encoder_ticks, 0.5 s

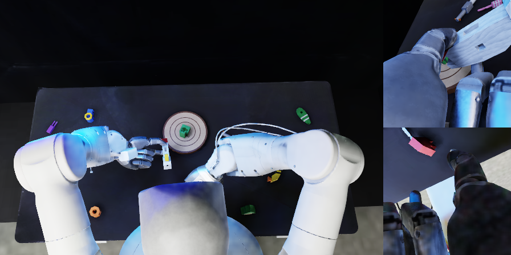R joints 120 -16 -59 104 -117 -34 31, 259 -37 96, -6 2 -100, 34 -94 -4, 57, tips -53 -61 203, -52 -130 203, -26 -75 100, -5 -78 94, 13 -85 83. L joints 119 -16 -85 90 84 26 -23, 425 91 117, 11 -99 -10, -36 5 -93, 33, tips -44 76 196, -46 121 198, -25 77 99, -4 79 94, 15 84 84. Camera 67 -8 1231, 36 0 -93, -1 -100 -1
3410,1866,1380,3236,716,1665,2398,57,-53,-61,203,-52,-130,203,-26,-75,100,-5,-78,94,13,-85,83,3406,1868,1083,3070,2999,2342,1788,33,-44,76,196,-46,121,198,-25,77,99,-4,79,94,15,84,84

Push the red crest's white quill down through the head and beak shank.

3426,1930,1334,3226,721,1624,2370,60,-53,-62,203,-52,-130,203,-26,-75,100,-5,-78,94,13,-85,83,3406,1877,1075,3075,3016,2342,1791,0,-44,76,196,-45,120,198,-25,77,99,-4,79,94,15,84,84
